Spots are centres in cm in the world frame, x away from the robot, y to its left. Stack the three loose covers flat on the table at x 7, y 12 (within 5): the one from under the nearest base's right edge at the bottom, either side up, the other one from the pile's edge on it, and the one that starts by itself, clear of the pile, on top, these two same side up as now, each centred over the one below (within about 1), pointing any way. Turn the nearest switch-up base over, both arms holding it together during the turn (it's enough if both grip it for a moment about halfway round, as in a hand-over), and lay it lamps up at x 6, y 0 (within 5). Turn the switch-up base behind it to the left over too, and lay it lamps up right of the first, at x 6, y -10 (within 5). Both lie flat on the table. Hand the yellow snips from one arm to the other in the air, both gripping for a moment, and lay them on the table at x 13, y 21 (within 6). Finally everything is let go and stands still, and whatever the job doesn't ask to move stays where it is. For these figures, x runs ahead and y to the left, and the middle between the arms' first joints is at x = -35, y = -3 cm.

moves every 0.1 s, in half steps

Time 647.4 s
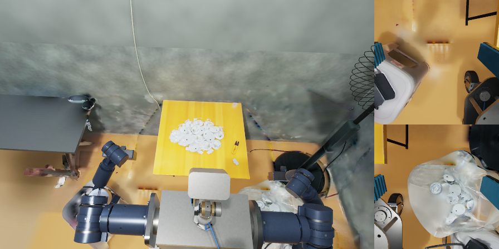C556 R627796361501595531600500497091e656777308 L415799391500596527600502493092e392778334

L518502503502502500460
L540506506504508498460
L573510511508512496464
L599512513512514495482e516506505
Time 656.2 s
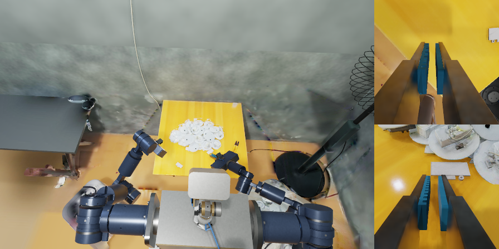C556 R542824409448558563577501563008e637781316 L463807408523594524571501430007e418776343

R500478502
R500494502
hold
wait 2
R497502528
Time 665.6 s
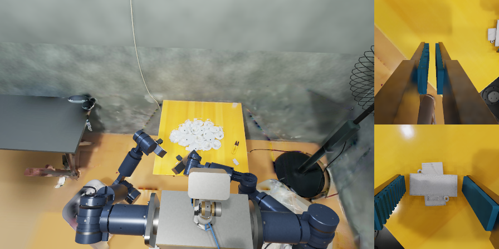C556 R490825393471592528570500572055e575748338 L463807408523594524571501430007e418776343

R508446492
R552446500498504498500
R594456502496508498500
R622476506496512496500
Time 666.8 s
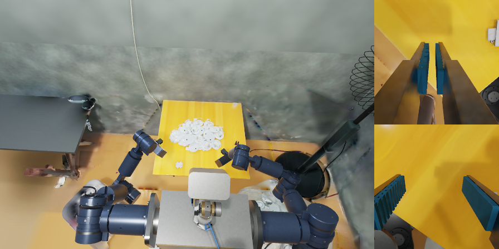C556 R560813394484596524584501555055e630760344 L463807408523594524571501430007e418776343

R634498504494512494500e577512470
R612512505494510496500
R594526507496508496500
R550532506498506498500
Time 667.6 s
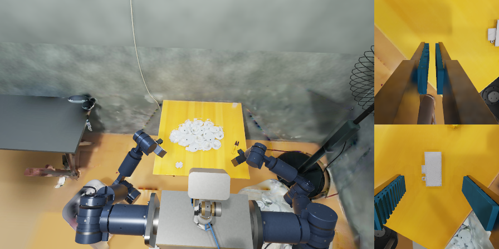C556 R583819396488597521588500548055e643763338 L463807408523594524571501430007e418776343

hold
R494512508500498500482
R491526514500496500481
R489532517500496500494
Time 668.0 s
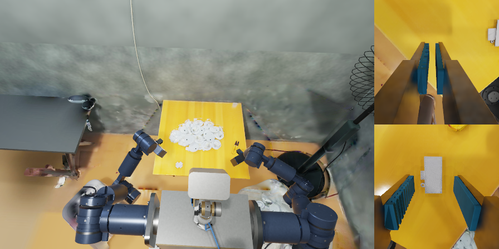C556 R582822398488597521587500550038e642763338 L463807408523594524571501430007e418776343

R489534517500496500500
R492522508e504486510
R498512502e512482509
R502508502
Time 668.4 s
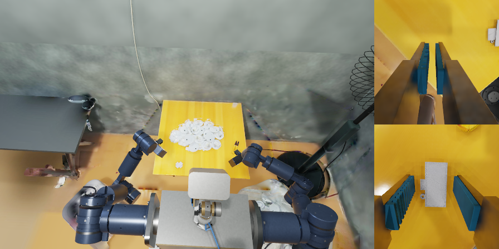C556 R580827399487597520585500552037e642762339 L463807408523594524571501430007e418776343

R500506500
R500504500
R500504500
Re506490506
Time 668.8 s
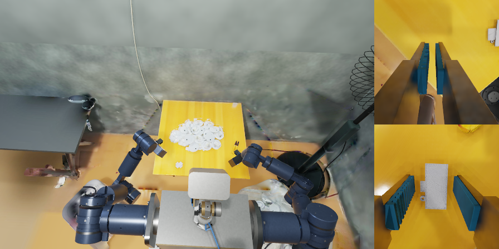C556 R580828399487597521586500552037e642761339 L463807408523594524571501430007e418776343

Re506488506
hold
hold
hold
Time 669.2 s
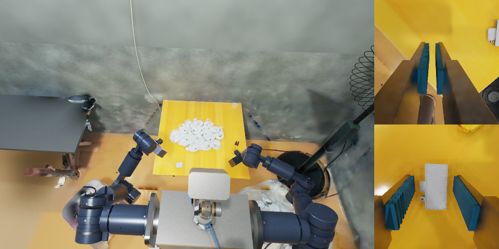C556 R580828399487597521585500552037e643760340 L463807408523594524571501430007e418776343

R500502500500500500476
R500500500500500500476
R500500500500500500492
R500500500500500500494
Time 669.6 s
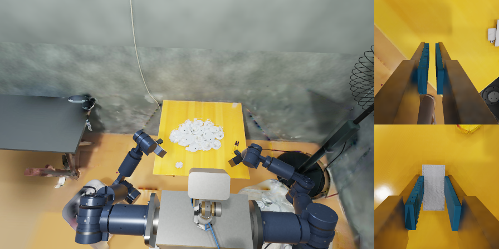C556 R580828400487597521585500552020e643760340 L463807408523594524571501430007e418776343

R500500500500500500494
R500500500500500500494
R500474500500500500504
R500448500
R466444496502496502500
R430446491504494502500
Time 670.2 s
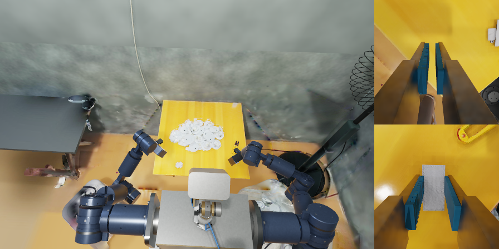C556 R576819398487597521585500553020e641758342 L463807408523594524571501430007e418776343

R397470487504490504500
R379494484506488506500
R373502482506488506500
R373504482506488504500e406516500
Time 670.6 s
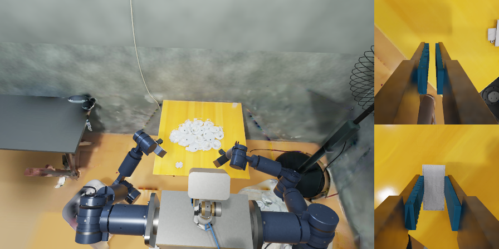C556 R551816395482595524580501559020e625757346 L463807408523594524571501430007e418776343

R373504482506488504500e404516495
R371504480506488506500
R371502480506488506500
R375502480506490506500
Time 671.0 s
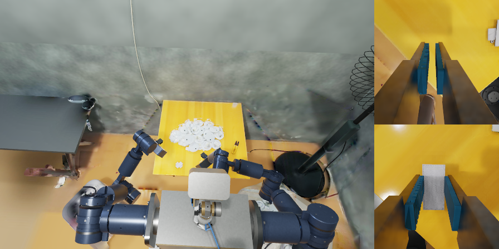C556 R524818391476594526575501566020e605758345 L463807408523594524571501430007e418776343

R377502482506490506500
R383502482506488504500
R409500486504490504500e427488479
R431500489504494504500e445490481
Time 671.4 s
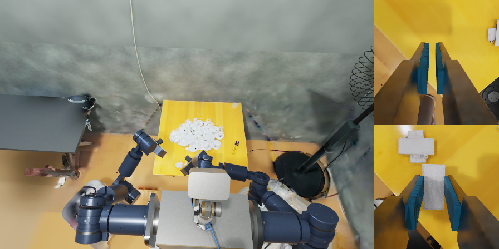C556 R502818389472592528571500571020e589755343 L463807408523594524571501430007e418776343

R464498496
R490498498
hold
hold
R479506513
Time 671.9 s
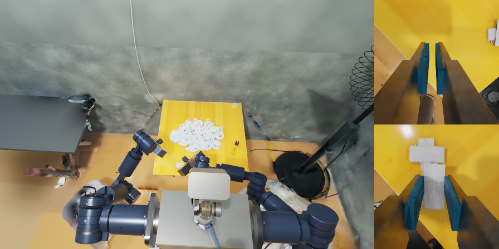C556 R499819388471591528571500571019e585754341 L463807408523594524571501430007e418776343

R459512526
R457522526
R459530524
R477520511
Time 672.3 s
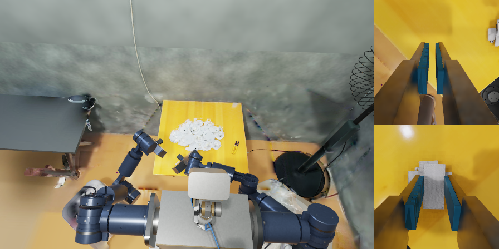C556 R491824393471591528571501571019e574749338 L463807408523594524571501430007e418776343

R492508500e492484502
R500504500e502488508
hold
hold
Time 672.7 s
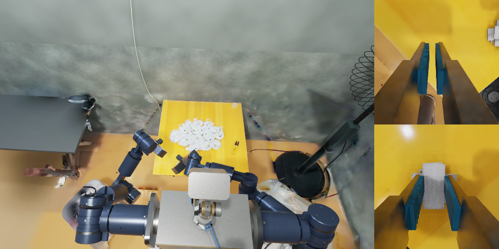C556 R490825393471591528570501571019e574748338 L463807408523594524571501430007e418776343

hold
R500500500500500500521
R500500500500500500521
R500500500500500500507
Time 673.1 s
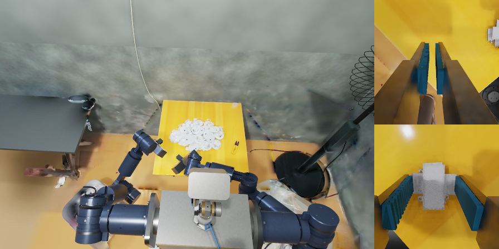C556 R490825393471591528570501571040e574748338 L463807408523594524571501430007e418776343

hold
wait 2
R504476498
R508450494
R545446510498514498500
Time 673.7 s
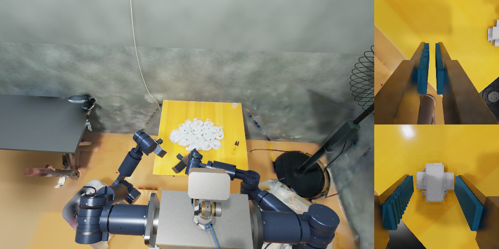C556 R492819392471592528572501570040e578747341 L463807408523594524571501430007e418776343

R579452522498526498500
R606470539498536498500
R618488548496542498500
R620494548496544500500
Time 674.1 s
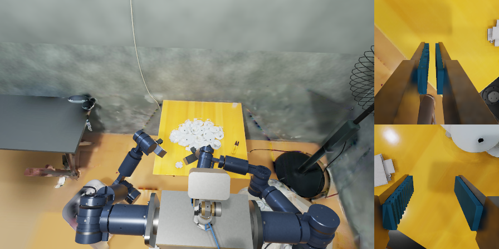C556 R514813401481593532588502547040e592749347 L463807408523594524571501430007e418776343

R616494546498542500500e554528503
R620492548496542498500e546528498
R616494544496544498500
R618492544496544498500
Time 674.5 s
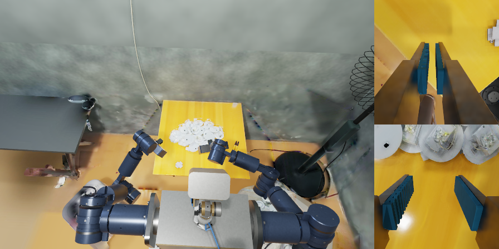C556 R540811411493594534599502515040e602753349 L463807408523594524571501430007e418776343

R616494544496542498500
R618492546496544498500
R618492544496544498500e530504503
R618492544498544500500e524504501
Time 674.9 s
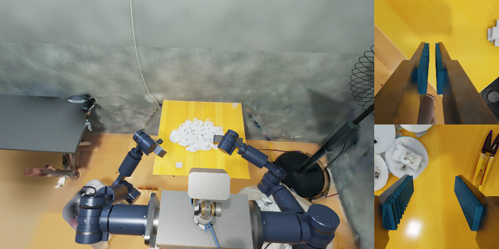C556 R565809420504595532598501483040e610753350 L463807408523594524571501430007e418776343

R618494542496544500500
R600508539496536498500
R584522536498530498500
R543528520500516500500
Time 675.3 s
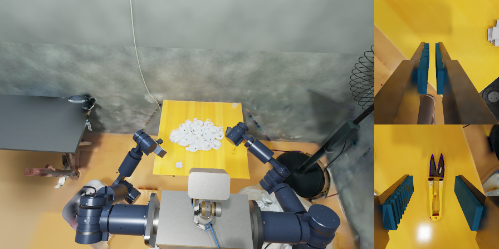C556 R585812428513595527591500459040e614751351 L463807408523594524571501430007e418776343

R512528507
R500518502e490512492
R500506500e490508494
hold
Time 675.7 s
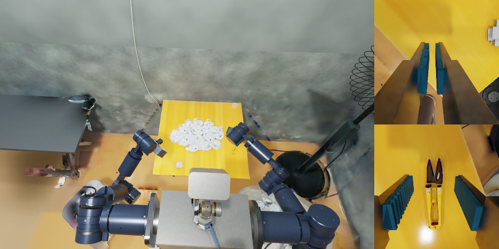C556 R585815429512595528590501457040e613752351 L463807408523594524571501430007e418776343

hold
hold
R504522506488500505500
R507544514479502511500
R501552514481504511500
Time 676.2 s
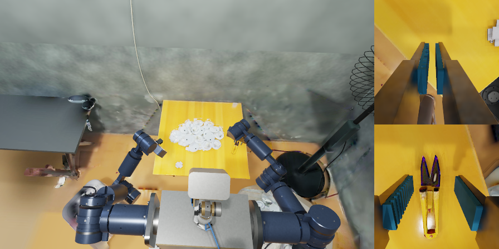C556 R587822430509598517590500457040e608747353 L463807408523594524571501430007e418776343

R500554510486502507500
R496532506494500504500
R492508502
R496502502
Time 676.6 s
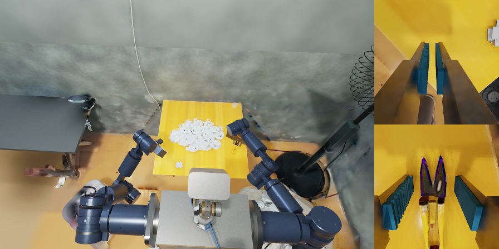C556 R586828431506599513590500456040e596739354 L463807408523594524571501430007e418776343

hold
hold
hold
Re508508500
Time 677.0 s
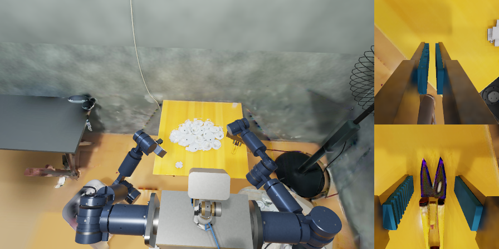C556 R586828432506599514590501457040e595739354 L463807408523594524571501430007e418776343

Re508508500
hold
hold
hold
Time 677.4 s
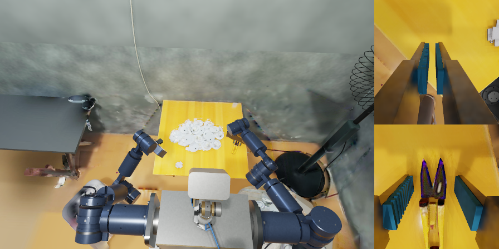C556 R587828432506599513590500456040e596739354 L463807408523594524571501430007e418776343

hold
hold
hold
hold
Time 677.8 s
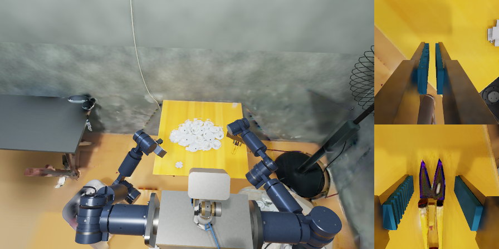C556 R587828432506599513590500456040e596739354 L463807408523594524571501430007e418776343

hold
R500500500500500500491 L500500500500500500537
R500500498500500500491 L500500500500500500537
R500500500500500500483 L500500500500500500520
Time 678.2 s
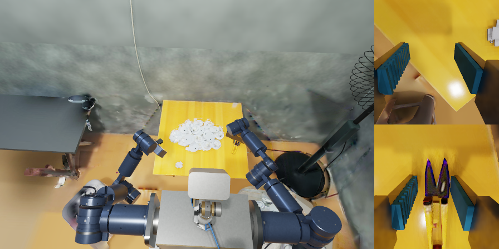C556 R586828432506599514590501457027e596740354 L463807408523594524571501430044e418776343

R502502498500502500483
R500498500500502500485
R500500500500500500491
R500500500500500500491
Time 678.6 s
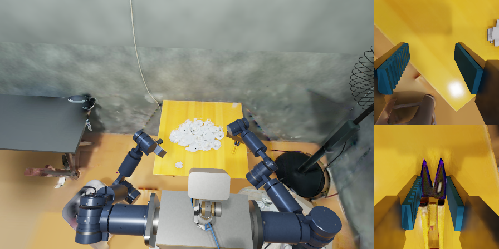C556 R586828432506599514590501456022e597740354 L463807408523594524571501430044e419777343

R500478500500500500491 L518496493506506500500
R500452500 L535490486510512502500
R479442485498510504490 L561482475514520505500
R453438470496520510490 L579476468518526507500
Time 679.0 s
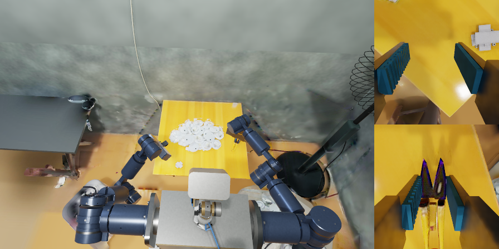C556 R583817430504599513587502451022e602742354 L473804405523593530563509422044e422777342

R422464456493530516490 L592474462522532507500
R405490444491540518490 L600470457524534507500
R395496439491540520490 L604468457526534507500
R395496439491538520490 L604468459526534507500
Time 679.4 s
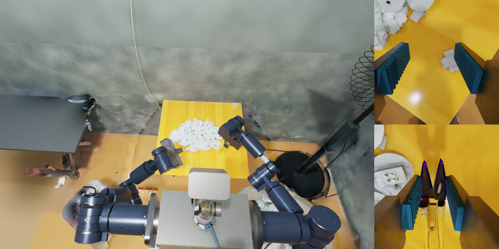C556 R563814418493600507568510427022e599746352 L495798396527587540541527413044e430777341

R395496441491540520490 L602470459524534507500
R395496441491540520490 L602470459526534507500e563498481
R401496443491538520490 L591490476520526505500e559506469
R405498444491536518490 L578514492514518503500
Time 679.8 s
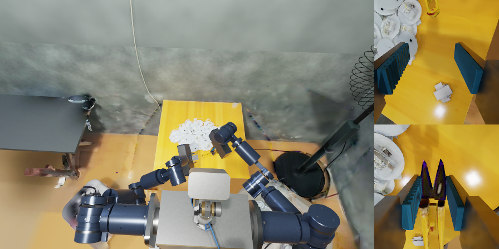C556 R541813406479598504541512410022e594753347 L515795389533581547519543412044e440777338

R426498455495526514490 L544524506508510502500
R444498467496520510490 L519526513e519514469
R471500483496510506490e502504496 L506516510e521512471
R492500496e508496506 L504504500
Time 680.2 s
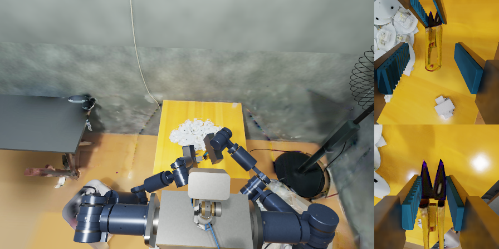C556 R531813399473596503530511405022e591756343 L519799391534581548516545412044e442779334

hold
hold
hold
L506518510
L515538517
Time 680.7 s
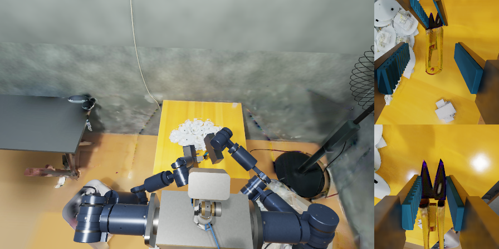C556 R531813399473596503530511405022e592756344 L521801392535580548516546413044e443779334

L515540519e515508475
L513534517e521508471
L513528513
L511524514
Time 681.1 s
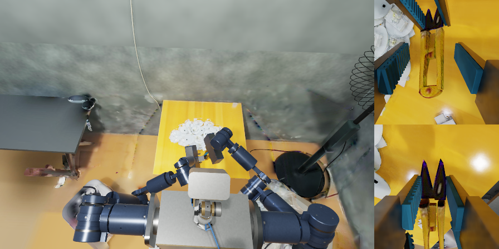C556 R531813399473596503530511405022e592756344 L523809396534581548517545412044e444780330

L506514508
L502502502e510500492
Le510500492
hold
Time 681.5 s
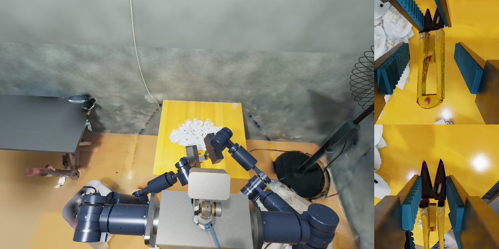C556 R531813399473596503530511405022e592756344 L524810397534581548517545412044e445781329

hold
hold
L500500500500500500491
L500500500500500500491
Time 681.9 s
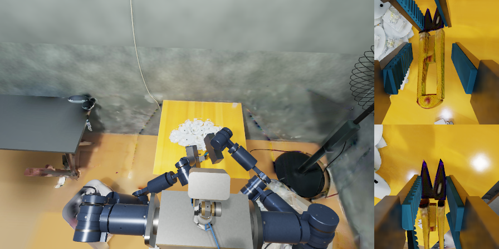C556 R531813399473596503529511405022e592756344 L524810397534581548517545412037e445781329

L500500500500500500483
L500500500500500500483
L500500500500500500483
L500502500500500500491
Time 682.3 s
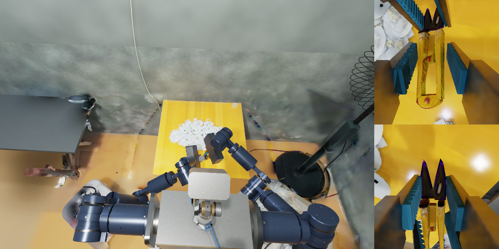C556 R531813399473596503529511405022e592756344 L524810397534581548516545412029e445781329

L500500500500500500491
L500500500500500500491
hold
hold
hold
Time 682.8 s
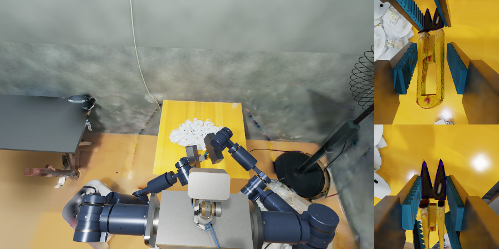C556 R531813399473596503529511405022e592756344 L524810397534581548516545412029e445781329

R500500500500500500540
R500500500500500500540
R500500500502500500540
R500500500502500500522
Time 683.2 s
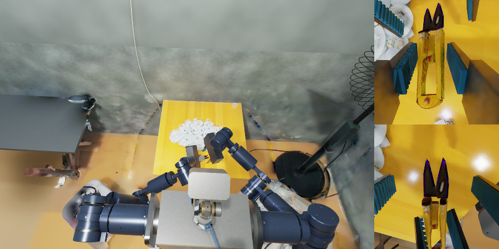C556 R531812400473596504530513405077e592756344 L524810397534581548516545412029e445781329

R500500500500500500508
hold
hold
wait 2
R504486500
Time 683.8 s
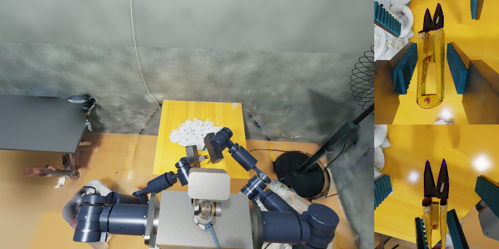C556 R531812400473596504530512405081e592757344 L524810397534581548516545412029e445781329

R508472500
R512466495503502514500 L476502505496494496490
R512464491505504528500 L454502510494490490490e481518479
R513472487508506540500 L421508518487484483490e459528470
